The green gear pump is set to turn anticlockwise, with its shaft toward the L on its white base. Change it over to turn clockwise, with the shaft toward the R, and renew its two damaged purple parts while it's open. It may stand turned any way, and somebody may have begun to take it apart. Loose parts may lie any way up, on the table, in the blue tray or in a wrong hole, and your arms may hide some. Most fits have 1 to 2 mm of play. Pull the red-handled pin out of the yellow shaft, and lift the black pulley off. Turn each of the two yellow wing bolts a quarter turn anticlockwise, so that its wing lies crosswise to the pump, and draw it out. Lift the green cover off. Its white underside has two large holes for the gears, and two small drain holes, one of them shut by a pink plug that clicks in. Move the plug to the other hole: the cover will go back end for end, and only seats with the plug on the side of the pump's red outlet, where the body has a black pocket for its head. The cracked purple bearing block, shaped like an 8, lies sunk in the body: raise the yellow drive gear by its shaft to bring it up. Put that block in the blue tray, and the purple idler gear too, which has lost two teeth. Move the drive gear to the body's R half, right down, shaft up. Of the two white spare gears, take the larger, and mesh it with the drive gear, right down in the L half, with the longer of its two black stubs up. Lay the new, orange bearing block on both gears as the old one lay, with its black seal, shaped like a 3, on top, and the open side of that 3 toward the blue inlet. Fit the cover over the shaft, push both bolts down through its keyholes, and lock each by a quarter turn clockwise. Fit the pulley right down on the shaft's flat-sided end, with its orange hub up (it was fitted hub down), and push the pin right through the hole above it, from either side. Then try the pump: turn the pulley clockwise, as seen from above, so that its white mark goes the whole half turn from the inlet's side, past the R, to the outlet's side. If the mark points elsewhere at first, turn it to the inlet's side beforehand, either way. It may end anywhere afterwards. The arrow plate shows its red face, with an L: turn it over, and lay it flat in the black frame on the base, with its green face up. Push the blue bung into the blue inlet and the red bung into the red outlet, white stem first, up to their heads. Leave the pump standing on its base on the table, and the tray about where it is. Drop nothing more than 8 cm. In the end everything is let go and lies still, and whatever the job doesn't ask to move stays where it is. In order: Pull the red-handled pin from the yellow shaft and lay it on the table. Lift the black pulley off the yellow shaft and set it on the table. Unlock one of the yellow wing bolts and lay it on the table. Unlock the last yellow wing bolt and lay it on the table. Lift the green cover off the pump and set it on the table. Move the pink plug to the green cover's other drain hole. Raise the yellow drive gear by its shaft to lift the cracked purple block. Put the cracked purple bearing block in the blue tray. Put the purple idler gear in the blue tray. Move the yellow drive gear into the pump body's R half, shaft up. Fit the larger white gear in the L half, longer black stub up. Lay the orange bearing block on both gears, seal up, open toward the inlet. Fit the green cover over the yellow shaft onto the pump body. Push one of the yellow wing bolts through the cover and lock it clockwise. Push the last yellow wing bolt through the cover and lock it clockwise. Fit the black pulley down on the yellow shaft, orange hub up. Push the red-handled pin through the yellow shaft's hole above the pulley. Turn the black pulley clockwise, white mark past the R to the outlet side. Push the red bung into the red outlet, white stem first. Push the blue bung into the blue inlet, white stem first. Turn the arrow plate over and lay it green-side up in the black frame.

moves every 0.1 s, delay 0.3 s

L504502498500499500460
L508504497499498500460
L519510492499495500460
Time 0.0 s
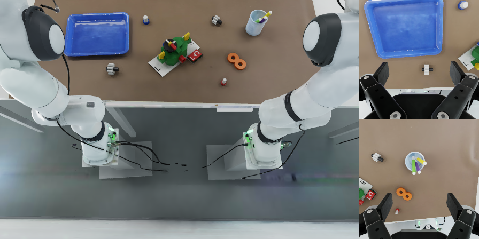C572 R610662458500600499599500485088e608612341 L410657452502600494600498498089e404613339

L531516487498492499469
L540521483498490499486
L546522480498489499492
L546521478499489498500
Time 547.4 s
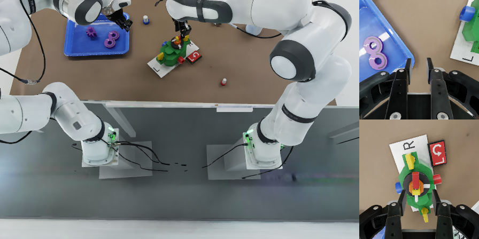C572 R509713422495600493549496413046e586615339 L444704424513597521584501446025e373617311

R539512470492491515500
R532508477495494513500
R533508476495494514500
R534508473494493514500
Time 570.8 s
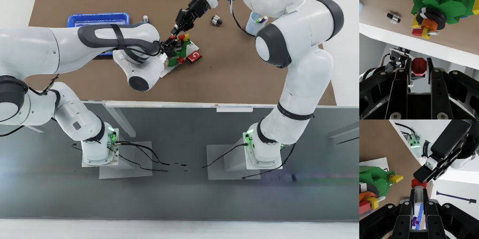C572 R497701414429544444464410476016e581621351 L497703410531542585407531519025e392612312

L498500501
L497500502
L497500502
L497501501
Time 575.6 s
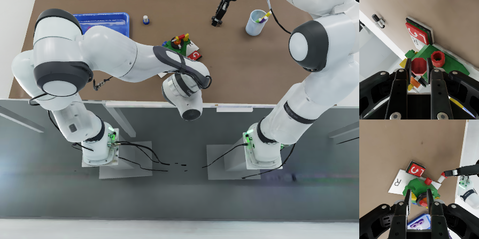C572 R544703430464588468480460411029e600613341 L518733395500546589435568465025e433618332

R507502501505496500500 L509525490497490496490
R504501501504497500500 L503518495497493499490
R502501501503498500500 L497514498498495500490
R501501501503498500500 L494511500498496500490
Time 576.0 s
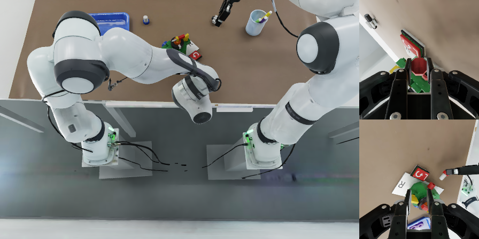C572 R547704430466590472483465408029e603612339 L522739392494548587445571457025e440621335

R501501502502498500500 L492510502498496500490
R502500502 L490510503498497501490
R502500502 L490510503498497501490
R502500502 L489510503498498501490
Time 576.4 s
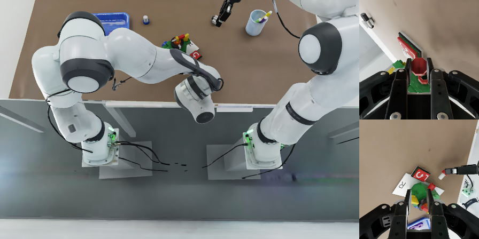C572 R547704430466590473484466407029e604612339 L522740393493549587446572456025e442623336

R502500502 L491509501
R502500502 L493509499
R502500502 L495508497
L496508496
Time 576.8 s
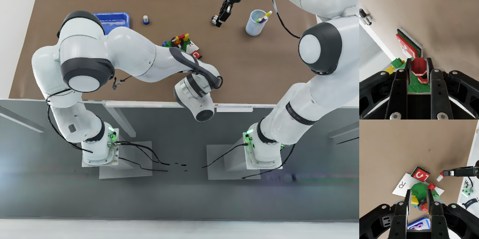C572 R547704430466590473484466407029e604612339 L520741396491548587447572455025e442623337

L496508496
L497507497
L498505497
L499503498
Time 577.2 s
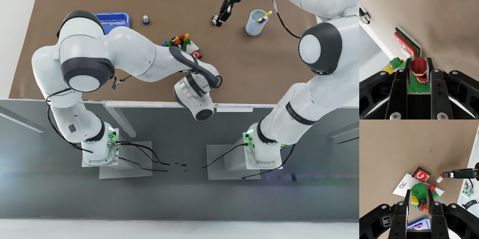C572 R548704431467591473485467407029e604612339 L519741395491549587447571455025e442623337

L500502499
hold
hold
hold
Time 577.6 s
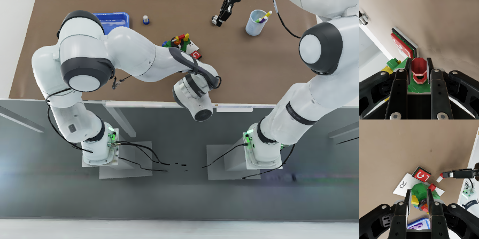C572 R548704431467591473485467407029e604612338 L519742395491549587446571454025e442623337

L500501499
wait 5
L497500501499499501490
L495500504499498501490
L495500504
L495499506
L495499506
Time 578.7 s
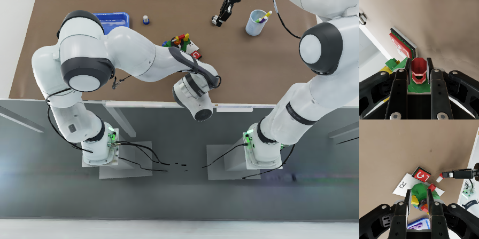C572 R548704431467591473485467407029e604612338 L518743395490550586447571453025e442623337

L494498507
L493498506
L493498506
L493497506
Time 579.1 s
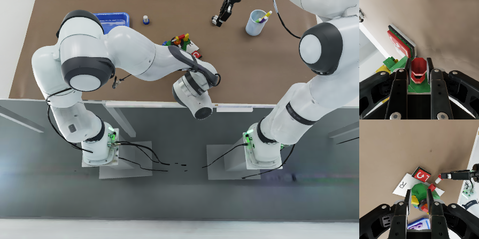C572 R548704431467591473485467407029e604612338 L517743397489550586448570452025e442623337

L495496505
L496494504
L498494503
L498493502
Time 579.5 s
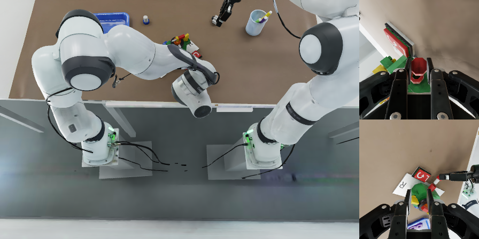C572 R548704431467591473485467407029e604612338 L515744398488551585448570451025e441623338

L498493502
L498493502
L498493502
L498493502
L499494502
L500494502
L501496502
L501498502
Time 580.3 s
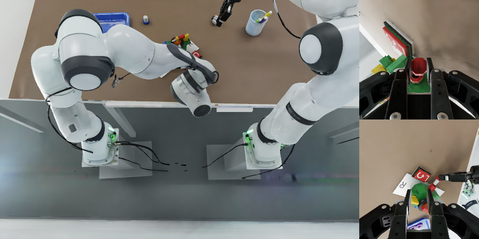C572 R548704431467591473485467407029e604612338 L515744398488551585448570451025e441622338

L502499501
L502499501
L503499501
L503499502
